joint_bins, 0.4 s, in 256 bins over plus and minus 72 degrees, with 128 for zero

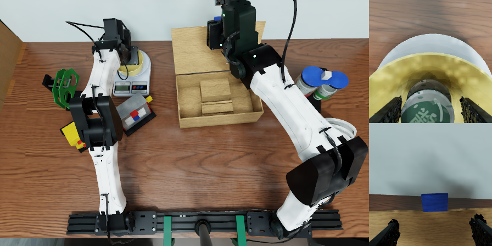R joints 25 111 105 -19 16 7, 549 -58 315, 90 10 -42, 11 -99 0, 55. L joints 2 145 130 -43 0 0, 618 282 74, 53 4 -85, 6 -100 -1, 47. Camera 64 34 799, 35 3 -94, 1 -100 -3

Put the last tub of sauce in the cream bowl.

128 140 139 129 129 128 161 128 119 122 131 128 128 135
